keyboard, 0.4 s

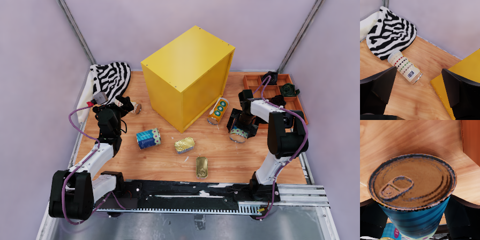R 289 915 467, 6 99 14, 91 0 -40, 89. L -299 737 539, -20 7 98, 89 -40 21, 89. Camera 939, -2 86 51, 100 2 0

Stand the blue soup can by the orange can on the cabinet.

R> x21
